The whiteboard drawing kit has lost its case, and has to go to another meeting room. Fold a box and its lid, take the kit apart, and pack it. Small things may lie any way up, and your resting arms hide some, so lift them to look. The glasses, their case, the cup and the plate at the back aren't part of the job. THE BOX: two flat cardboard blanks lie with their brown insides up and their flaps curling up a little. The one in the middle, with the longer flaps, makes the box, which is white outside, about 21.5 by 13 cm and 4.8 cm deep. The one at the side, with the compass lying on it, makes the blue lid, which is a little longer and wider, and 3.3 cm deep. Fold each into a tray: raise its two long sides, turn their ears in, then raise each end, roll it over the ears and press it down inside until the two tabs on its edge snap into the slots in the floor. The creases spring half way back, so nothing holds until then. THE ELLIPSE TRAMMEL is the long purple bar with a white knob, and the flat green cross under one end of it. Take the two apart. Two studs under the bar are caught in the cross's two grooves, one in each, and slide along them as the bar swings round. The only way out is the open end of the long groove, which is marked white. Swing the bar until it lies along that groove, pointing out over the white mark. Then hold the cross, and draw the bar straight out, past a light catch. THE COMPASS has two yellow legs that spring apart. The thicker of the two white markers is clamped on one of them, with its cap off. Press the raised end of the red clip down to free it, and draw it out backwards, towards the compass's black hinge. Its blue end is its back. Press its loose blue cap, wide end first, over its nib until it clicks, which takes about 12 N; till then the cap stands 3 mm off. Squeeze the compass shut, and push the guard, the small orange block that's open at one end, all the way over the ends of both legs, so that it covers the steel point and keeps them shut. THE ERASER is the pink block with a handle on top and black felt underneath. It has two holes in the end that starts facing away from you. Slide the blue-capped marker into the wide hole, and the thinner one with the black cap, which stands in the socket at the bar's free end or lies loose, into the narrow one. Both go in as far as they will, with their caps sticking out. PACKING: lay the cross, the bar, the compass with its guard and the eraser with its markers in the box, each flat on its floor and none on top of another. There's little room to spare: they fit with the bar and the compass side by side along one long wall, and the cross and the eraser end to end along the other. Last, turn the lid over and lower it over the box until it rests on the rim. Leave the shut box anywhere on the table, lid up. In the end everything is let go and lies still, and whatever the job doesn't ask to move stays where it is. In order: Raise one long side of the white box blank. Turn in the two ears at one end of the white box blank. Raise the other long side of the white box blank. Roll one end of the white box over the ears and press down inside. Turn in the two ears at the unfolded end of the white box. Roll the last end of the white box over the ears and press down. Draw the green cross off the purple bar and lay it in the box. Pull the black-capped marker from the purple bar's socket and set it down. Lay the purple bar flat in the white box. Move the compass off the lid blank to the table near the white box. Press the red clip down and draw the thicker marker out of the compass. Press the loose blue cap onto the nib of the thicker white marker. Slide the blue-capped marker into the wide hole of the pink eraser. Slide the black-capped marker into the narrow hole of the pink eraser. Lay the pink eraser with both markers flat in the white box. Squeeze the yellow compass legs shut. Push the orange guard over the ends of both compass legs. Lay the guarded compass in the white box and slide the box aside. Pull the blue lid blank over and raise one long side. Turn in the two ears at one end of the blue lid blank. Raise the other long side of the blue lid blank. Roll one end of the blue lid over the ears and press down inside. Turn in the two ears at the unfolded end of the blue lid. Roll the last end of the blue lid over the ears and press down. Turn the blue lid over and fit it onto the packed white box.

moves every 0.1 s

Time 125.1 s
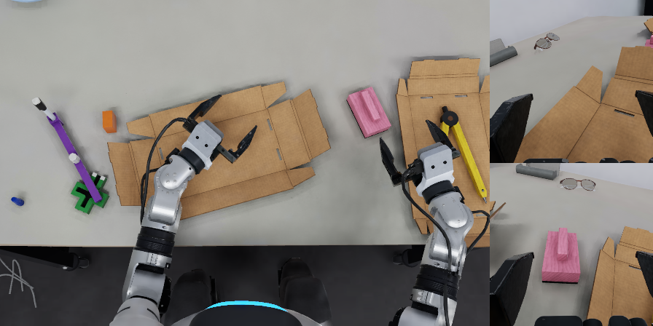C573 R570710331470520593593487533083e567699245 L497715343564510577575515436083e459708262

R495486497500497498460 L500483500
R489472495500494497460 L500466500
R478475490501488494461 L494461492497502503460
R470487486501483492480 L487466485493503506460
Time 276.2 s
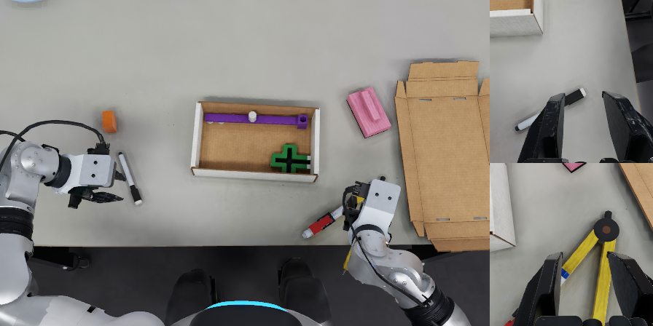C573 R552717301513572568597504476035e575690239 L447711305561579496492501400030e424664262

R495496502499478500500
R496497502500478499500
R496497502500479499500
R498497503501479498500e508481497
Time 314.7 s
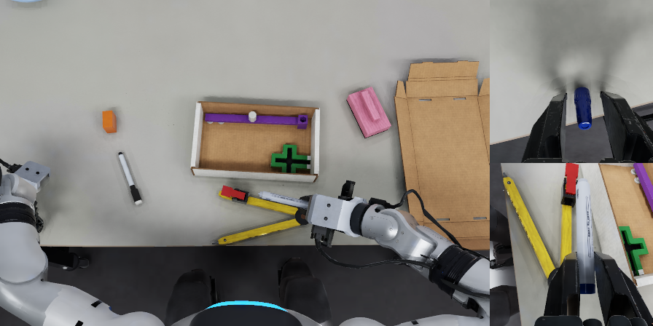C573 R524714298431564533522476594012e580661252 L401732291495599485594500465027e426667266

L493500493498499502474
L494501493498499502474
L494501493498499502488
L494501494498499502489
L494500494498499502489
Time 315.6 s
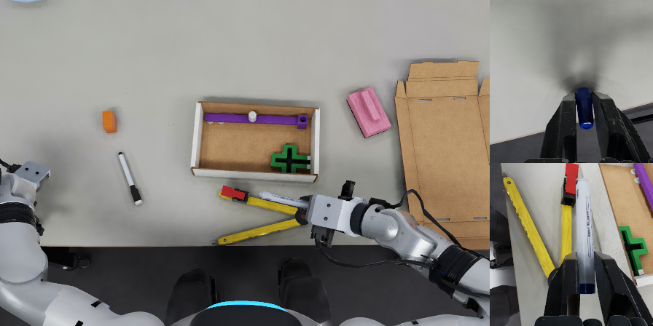C573 R524714298431564533522476594012e580661252 L401732291495599486594500465012e426667266

L494500494
L495500494
L495501494
L495501494
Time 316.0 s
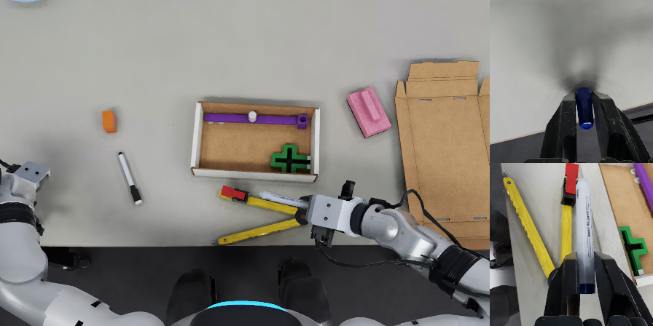C573 R524714298431564533522476594012e580660252 L400732291495599486594500465012e426666266

L495500494
L495501494
L495501494
L495500494
L495500494
L495501494
L495501494
L495500494
L495500494
L495501494
L495501494
L495500494
L495500494
L495501494
L495501494
L494500494
L495501494
R499486497500496497490 L495484494
R497471493500492496490 L495467494
R497476493500494497490 L496458492498501501490
R498491495498497499490 L499461489497501500490
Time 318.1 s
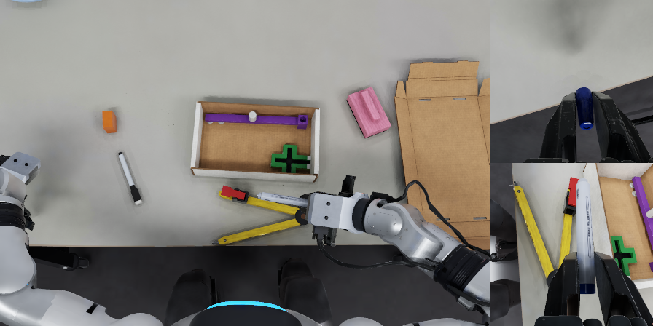C573 R523706297431566529515474595012e580656250 L401720292496599489594500465012e425661263

R500500497 L499475490496501501490
L510488493499505496490
L521495497502508490490
L530496501506511486490
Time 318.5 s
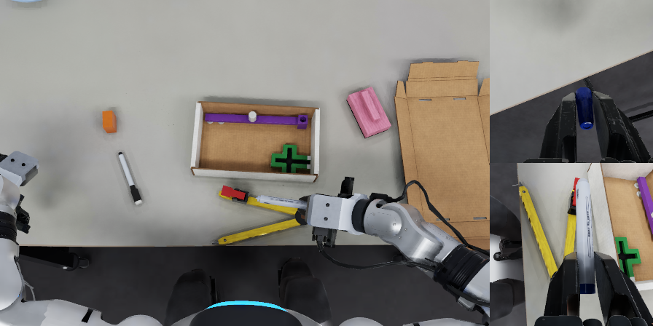C573 R523706296431567527514475596012e580656250 L405714290502600491591494460012e424657259

L536498506508512484490
L536498506509512484490
L536498507509512484490
L535498506508512484490
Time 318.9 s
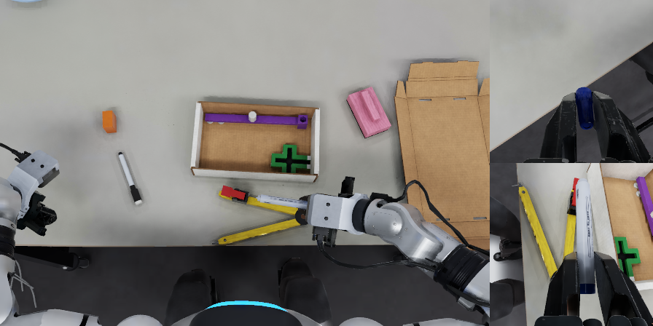C573 R523706296431567527514476596012e580656250 L418713293522598499582481446012e423656254

L536498506508512484490
L536498506509512484490
L536498506509511483490
L536497506509511483490
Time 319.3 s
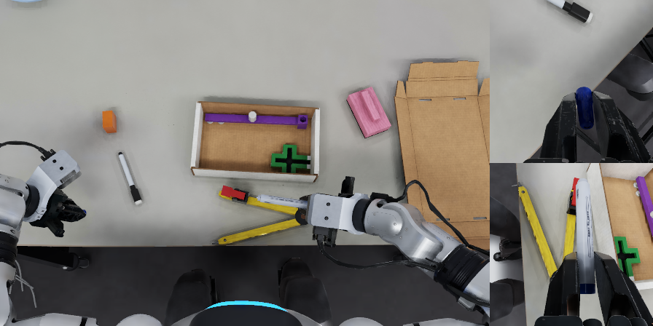C573 R523706296431567527514475596012e580656250 L431713295542591504568471433012e422656252

L536496506510511483490
L536496506510512483490
L536496506510512483490
L535496507510511483490
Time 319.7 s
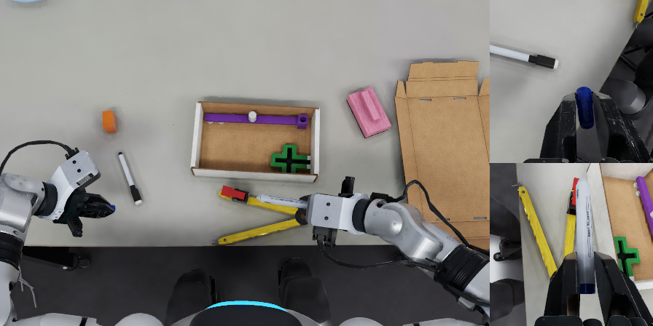C573 R523706296431567527514476596012e580656250 L444712296561579506551466421012e422657253

L536496507510511483490
L536496506509511483490
L536496506509511483490
L535496506510511483490
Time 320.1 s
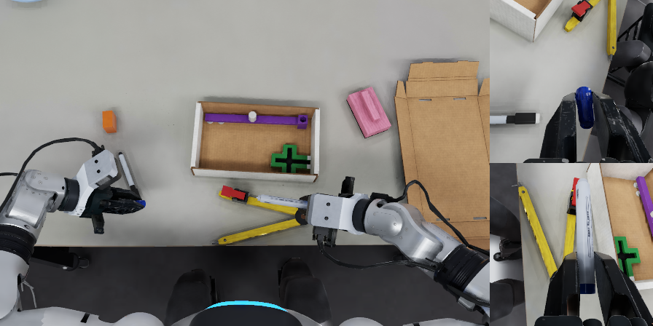C573 R523706296431567527514476596012e580656250 L457711298577564503532465412012e423659256

L535495506510511483490
L534494507510510483490
L534493508510510483490
L533494507510510483490
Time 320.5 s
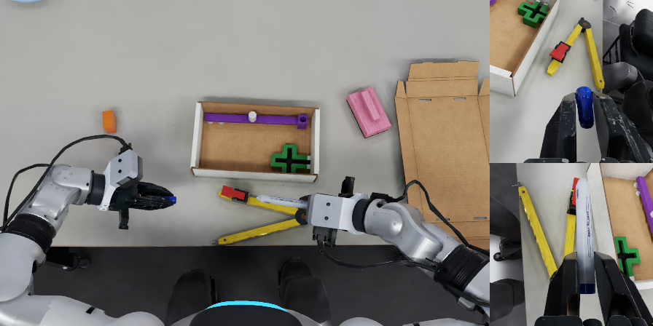C573 R523706296431567527514476596012e580656250 L471709300589546496512469406012e424664262

L532494507510510483490
L532493507511510483490
L531493507511509483490
L519495505507505489490
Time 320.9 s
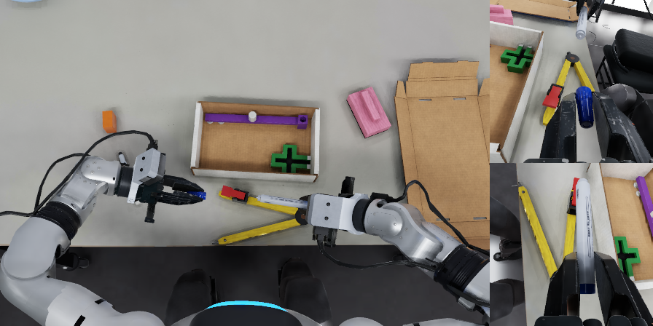C573 R523706296431567527514476596012e580656250 L483708301595528488494479402012e428671268

L516495505506505490490
L516496504506505491490
L518497503506505490490
L511497503504503493490
